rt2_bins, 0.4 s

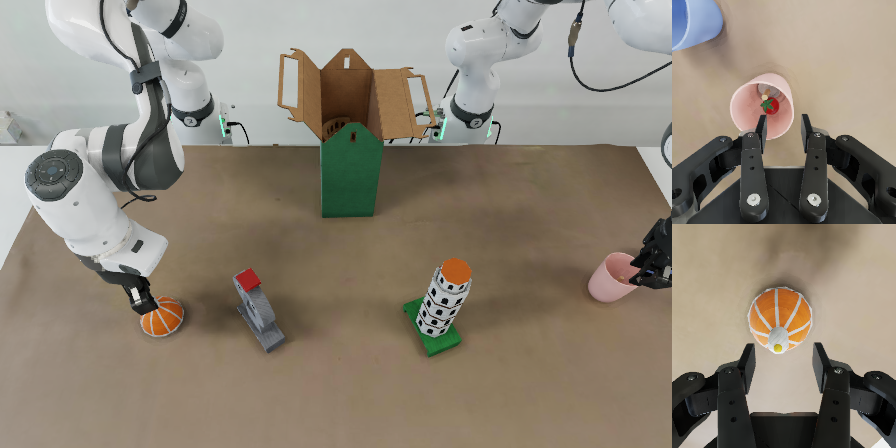R 663 -359 116, -1 1 -100, 89 46 -1, 51. L 633 567 139, -7 2 -100, 91 -42 -7, 38. Camera 1045 -31 878, -58 3 -81, 2 100 2

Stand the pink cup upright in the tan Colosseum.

0 128 128 128 128 128 128 110 127 128 127 128 128 128 143
